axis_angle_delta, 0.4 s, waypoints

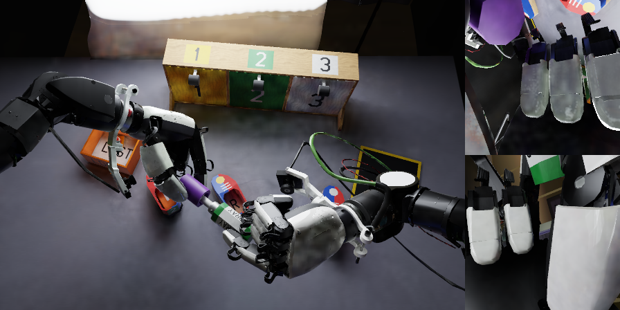R 292 42 178, -17 70 -69, 54 -52 -66, 31, tips 40 99 68, 43 43 73, 22 73 5, 37 71 -9, 48 71 -25. L 359 120 166, -63 -78 8, 56 -52 -65, 30, tips 45 -99 70, 44 -42 73, 22 -72 11, 34 -72 -3, 47 -70 -18. Camera 173 51 726, 40 1 -92, 2 -100 0

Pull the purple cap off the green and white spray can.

right position: 0.7 0.8 -0.1; rotation: -0.52 -0.45 -0.73 0.4; gripper: 1.0; thumb: 0.0 0.0 0.0; index: 0.0 0.0 0.0
left position: 0.0 0.0 0.0; gripper: 1.0; thumb: 0.0 0.0 0.0; index: 0.0 0.0 0.0
